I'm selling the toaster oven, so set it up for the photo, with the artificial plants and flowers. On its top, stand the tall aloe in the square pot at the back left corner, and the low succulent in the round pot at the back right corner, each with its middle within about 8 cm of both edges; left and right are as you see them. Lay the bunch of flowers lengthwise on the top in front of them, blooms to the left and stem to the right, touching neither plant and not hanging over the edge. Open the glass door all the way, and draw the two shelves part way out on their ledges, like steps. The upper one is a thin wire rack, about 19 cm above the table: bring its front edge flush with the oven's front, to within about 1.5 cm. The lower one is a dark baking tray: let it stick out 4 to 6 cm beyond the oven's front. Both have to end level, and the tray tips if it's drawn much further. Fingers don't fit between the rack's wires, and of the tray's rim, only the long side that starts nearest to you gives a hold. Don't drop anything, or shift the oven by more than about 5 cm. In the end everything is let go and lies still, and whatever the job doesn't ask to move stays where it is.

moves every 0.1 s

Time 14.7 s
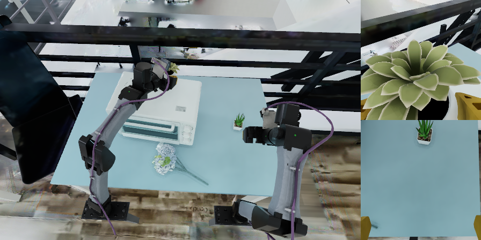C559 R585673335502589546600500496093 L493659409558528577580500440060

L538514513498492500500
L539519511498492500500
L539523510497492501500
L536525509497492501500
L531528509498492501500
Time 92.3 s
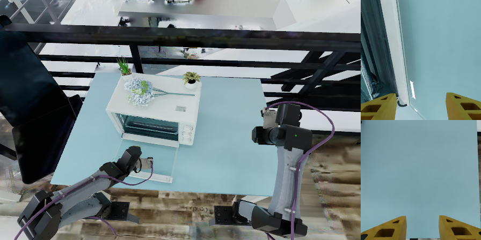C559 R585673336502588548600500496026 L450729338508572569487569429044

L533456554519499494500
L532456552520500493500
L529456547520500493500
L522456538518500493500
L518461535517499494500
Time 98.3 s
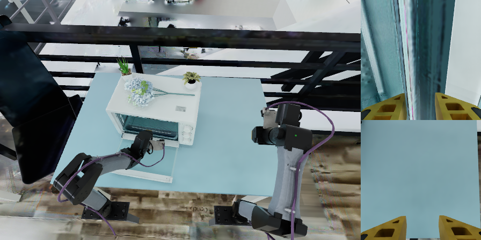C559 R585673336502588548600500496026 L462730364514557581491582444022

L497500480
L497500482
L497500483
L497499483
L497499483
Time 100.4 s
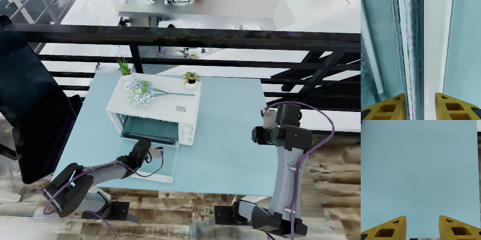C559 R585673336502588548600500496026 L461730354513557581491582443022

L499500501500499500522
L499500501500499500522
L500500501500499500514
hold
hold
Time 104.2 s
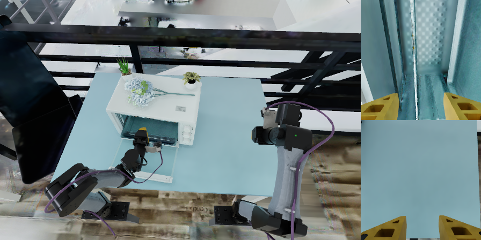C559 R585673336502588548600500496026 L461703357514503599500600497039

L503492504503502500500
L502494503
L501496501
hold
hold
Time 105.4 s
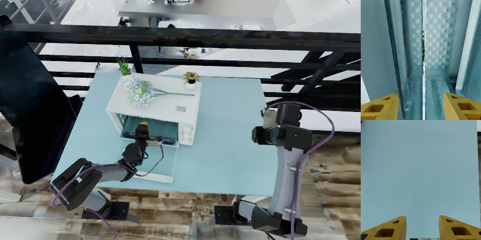C559 R585673336502588548600500496026 L462700365514500599500600500039

L505503523
L506503523
L506502523
L505504519
L504505516
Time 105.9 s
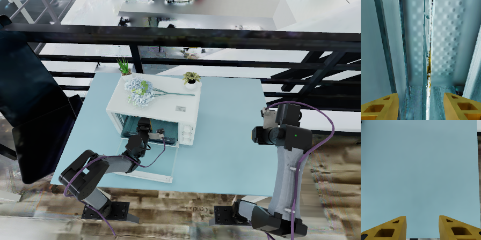C559 R585673336502588548600500496026 L463699373514498599501600502039

L503506509
L503507505
L502508502
L502508501
L501509501498500501495
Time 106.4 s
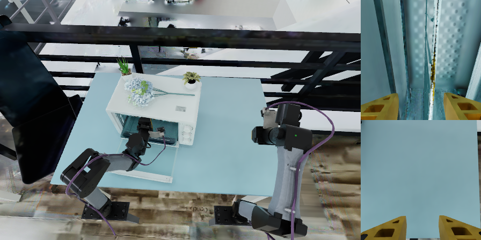C559 R585673336502588548600500496026 L464699375515498599501600502039

L501509501498500501495
L501507501498500501492
L501503500499500500492
L500501500499500500492
L500501500499500500492
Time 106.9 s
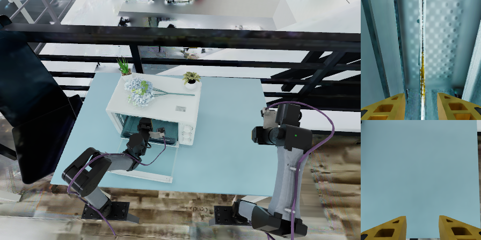C559 R585673336502588548600500496026 L464701376515499599500600501025

L500501500499500500492
L500501500499500500492
L500501500499500500492
L500501500499500500492
L500501500500500500493
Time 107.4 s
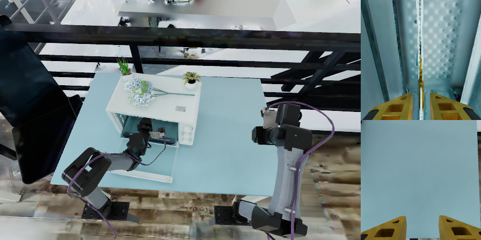C559 R585673336502588548600500496026 L464701376515500599500600500010

L500500500500500500495
L500499500500500500495
L500499500500500500495
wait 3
L499500495500500500506
L499500491
L498500485
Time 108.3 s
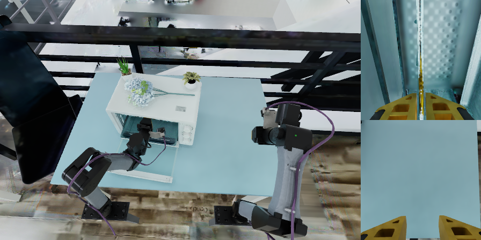C559 R585673336502588548600500496026 L464701376515500599500600500004

L497501481
L496501482
L497501483
L497501483
L496501482
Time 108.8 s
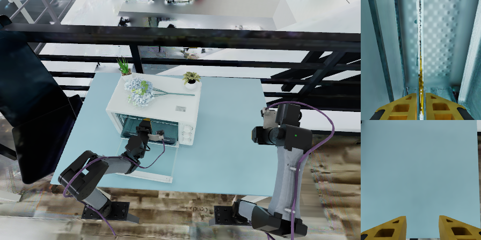C559 R585673336502588548600500496026 L464701372516500599500600500004

L497501484
L497501485
L496501484
L496501483
L496501486
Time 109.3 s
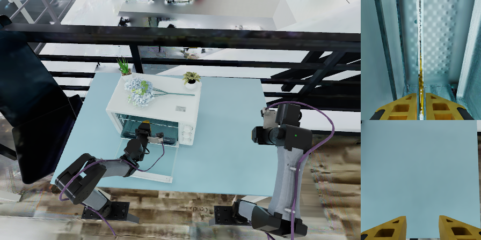C559 R585673336502588548600500496026 L463701369516500599500600500004

L497501489
L497501491
L497501491
L497501491
L497501491
L498501493
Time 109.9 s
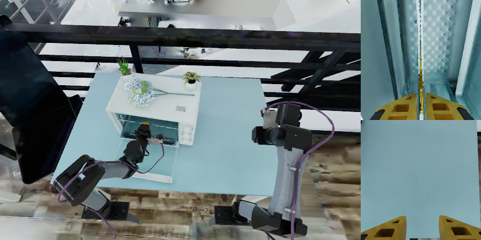C559 R585673336502588548600500496026 L463701367516500599500600500004

L498500497
L498500499
hold
hold
L499500500500499500534
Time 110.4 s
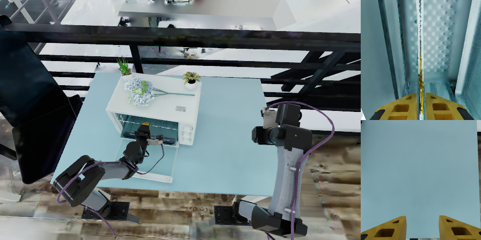C559 R585673336502588548600500496026 L463701366516500599500600500011

L499500500500499500534
L500499500500500500519
hold
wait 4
L500500491
L499501482
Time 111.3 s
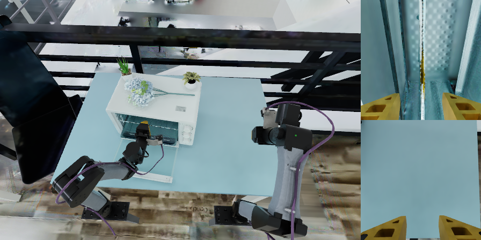C559 R585673336502588548600500496026 L462701364515500599500600500037

L497502471
L494502466
L484498468
L476495471498498501500
L465493483496498503500
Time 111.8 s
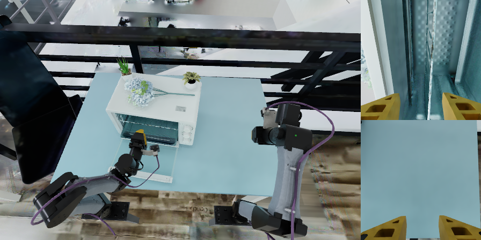C559 R585673336502588548600500496026 L458696351518496598503600503037

L461495492493500505500
L458503499490501507500
L462512499487505509500
L482521499486507509500
L486521497485508508500
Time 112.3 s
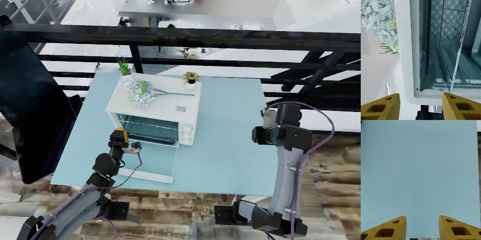C559 R585673336502588548600500496026 L439689349513498599501600502037

L484516495485509507500
L483508496488507505500
L481495494491506504500
L481492492490507504500
L481494493490506504500
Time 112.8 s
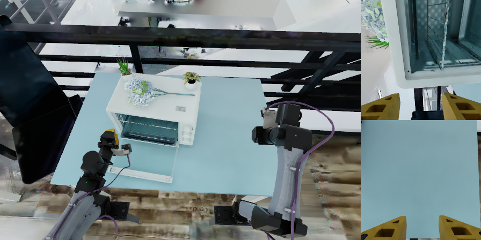C559 R585673336502588548600500496026 L429690347514508599497600492037

L479492489490506503500
L481493488489507502500
L484495489489506501500
L487495489490507500500
L492496489491508500500
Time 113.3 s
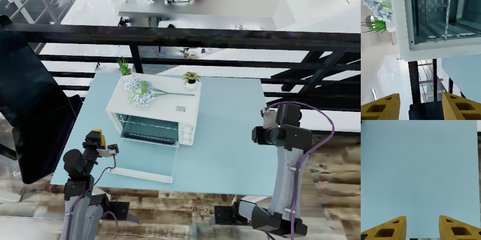C559 R585673336502588548600500496026 L416685343510517598495599484037

L490494489492506499500
L493494490494506499500
L497495492494507499500
L498496494495506499500
L499496496495506499500
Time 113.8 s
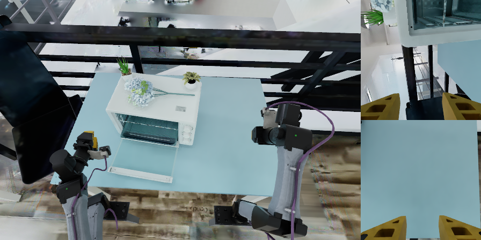C559 R585673336502588548600500496026 L410682340511521597495598479037

L498497497496505498500
L497497497496504498500
L497497497496504498500
L498495497496504498500
L499496499497504498500
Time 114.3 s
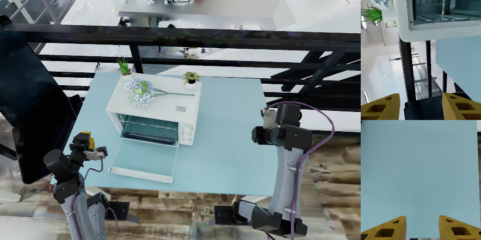C559 R585673336502588548600500496026 L408681338511523597495597477037

L501498500497503498500
L503500501498503498500
L502499501498503498500
L502499501498503499500
L502498501498503499500
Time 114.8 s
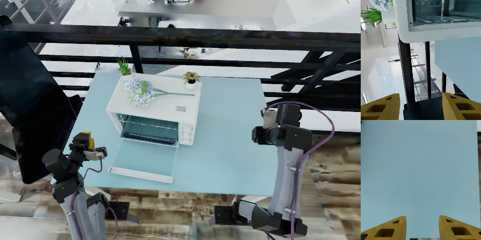C559 R585673336502588548600500496026 L408681338513524596495597476037

L501498501
hold
hold
hold
hold
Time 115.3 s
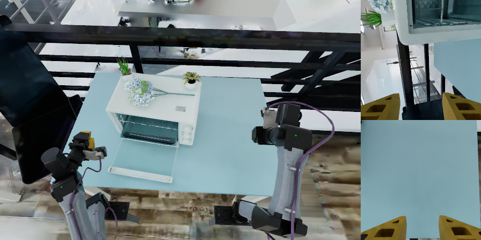C559 R585673336502588548600500496026 L408681338515525596495597475037

hold
hold
hold
hold
hold
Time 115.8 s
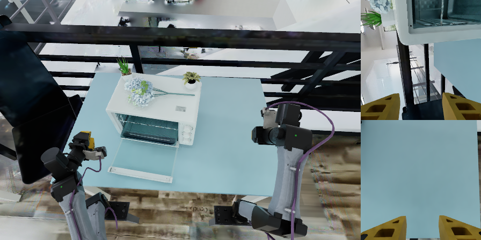C559 R585673336502588548600500496026 L408681338515525596495597475037

hold
hold
hold
hold
hold
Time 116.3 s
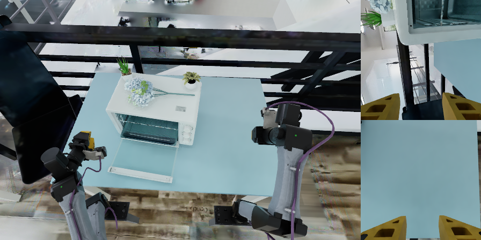C559 R585673336502588548600500496026 L408681338515525596495597475037

hold
hold
hold
hold
hold
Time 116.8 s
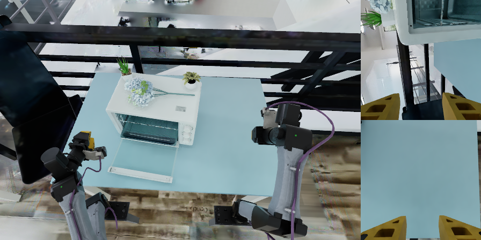C559 R585673336502588548600500496026 L408681338515525596495597475037

done
